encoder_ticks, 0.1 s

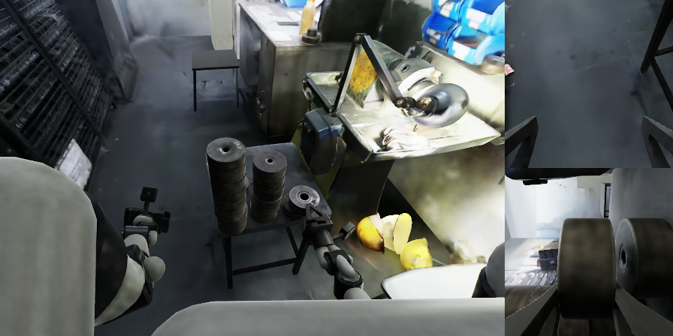R joints 22 11 -3 -87 89 8 -27, 534 -156 86, 98 18 -2, -2 0 -100, 40. L joints -12 4 26 -41 -23 -1 -15, 577 361 -1, 75 10 -66, -2 -98 -18, 89. Torso joints 553. Base. Camera 64 58 723, 72 -5 -69, -3 -100 4
2302,2171,2014,1054,3058,2138,1746,40,1917,2089,2346,1582,1785,2034,1879,89,553,0,0,2048

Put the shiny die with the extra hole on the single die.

2293,2166,2014,1075,3055,2139,1736,27,1917,2089,2346,1582,1785,2034,1879,89,553,0,0,2048
